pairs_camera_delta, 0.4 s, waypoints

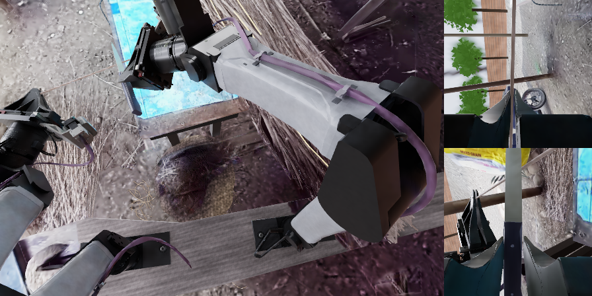R -198 -146 438, -85 -9 52, 49 20 85, 21. L -391 -114 438, 10 -88 46, 2 46 89, 3. Camera 532, 6 -31 -95

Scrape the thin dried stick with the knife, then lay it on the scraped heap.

R: position x=+4 y=+6 z=-5 rotation rx=+0.9 ry=+0.0 rz=+1.1 grip=-21 | L: position x=+5 y=+2 z=+1 rotation rx=-0.1 ry=+1.7 rz=+0.6 grip=-3
